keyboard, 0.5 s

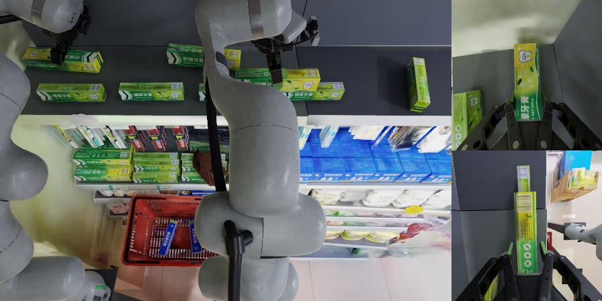R 145 600 601, 27 96 0, 1 0 -100, 60. L -526 664 745, -46 89 4, 10 0 100, 58. Camera 1175, 0 86 51, 100 0 0

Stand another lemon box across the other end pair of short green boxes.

R> z5 L> r1 x44
